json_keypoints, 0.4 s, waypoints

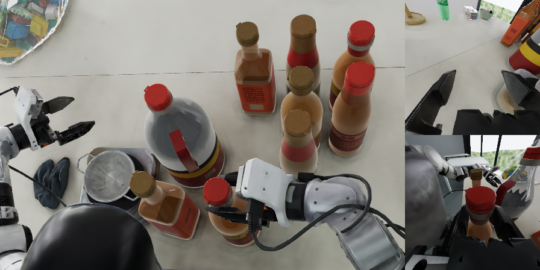R 172 -53 211, 6 97 -25, 100 -7 -2, 34. L 351 262 84, 65 -65 -41, -63 -75 19, 82. Camera 8 -181 840, 37 23 -90, 13 -97 -19
{"right": {"points": [164.5, -169.1, 240.7, 144.5, -51.2, 211.7, 198.8, -54.8, 210.7]}, "left": {"points": [273.3, 339.5, 132.3, 318.5, 223.7, 93.1, 383.1, 300.0, 74.0]}}

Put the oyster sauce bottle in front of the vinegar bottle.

{"right": {"points": [152.1, -298.6, 249.5, 194.9, -189.2, 223.2, 212.8, -198.0, 223.1]}, "left": {"points": [273.3, 339.5, 132.3, 318.5, 223.7, 93.2, 383.1, 300.1, 74.1]}}
